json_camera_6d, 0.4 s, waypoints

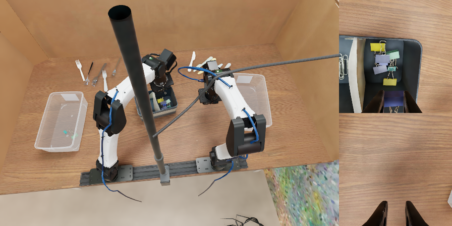R 181 -54 926, 1 32 95, 99 -10 2, 19. L -28 -121 955, 11 22 97, 93 -36 -3, 20. Camera 965, -2 -46 -89
{"right": {"position": [0.181, -0.054, 0.926], "rotation": [-0.101, -0.944, 0.316, 0.995, -0.098, 0.024], "gripper": 0.019}, "left": {"position": [-0.028, -0.121, 0.955], "rotation": [-0.340, -0.907, 0.247, 0.934, -0.357, -0.025], "gripper": 0.020}}

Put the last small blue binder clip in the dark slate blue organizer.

{"right": {"position": [0.181, -0.054, 0.926], "rotation": [-0.101, -0.944, 0.316, 0.995, -0.098, 0.024], "gripper": 0.019}, "left": {"position": [-0.020, -0.110, 1.029], "rotation": [-0.299, -0.917, 0.265, 0.950, -0.312, -0.007], "gripper": 0.015}}
